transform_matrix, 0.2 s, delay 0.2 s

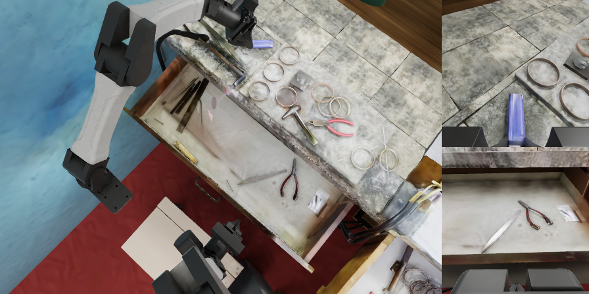R 172 -46 -149, 93 1 -37, 1 -100 -1, 0. L 583 285 1, 50 -64 -59, -70 -70 17, 19. Camera 149 -7 755, 18 17 -97, 68 -74 -1
right matrix: 0.375 0.012 0.927 0.172 -0.001 -1.000 0.013 -0.046 0.927 -0.006 -0.375 -0.149; gripper: 0.000
left matrix: 0.515 -0.698 0.497 0.583 -0.328 -0.697 -0.638 0.285 0.792 0.165 -0.588 0.001; gripper: 0.019

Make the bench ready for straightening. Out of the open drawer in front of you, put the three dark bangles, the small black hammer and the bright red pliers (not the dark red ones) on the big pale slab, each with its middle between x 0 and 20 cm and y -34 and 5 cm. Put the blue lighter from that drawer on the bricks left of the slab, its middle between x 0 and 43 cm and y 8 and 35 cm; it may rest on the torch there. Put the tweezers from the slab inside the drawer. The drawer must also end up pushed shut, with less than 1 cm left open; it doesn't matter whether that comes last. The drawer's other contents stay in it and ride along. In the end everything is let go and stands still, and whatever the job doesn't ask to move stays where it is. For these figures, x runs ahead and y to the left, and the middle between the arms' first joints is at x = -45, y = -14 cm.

right matrix: 0.368 0.009 0.930 0.173 0.004 -1.000 0.008 -0.048 0.930 0.001 -0.368 -0.149
left matrix: 0.502 -0.707 0.498 0.582 -0.315 -0.686 -0.656 0.281 0.805 0.172 -0.567 0.006; gripper: 0.008
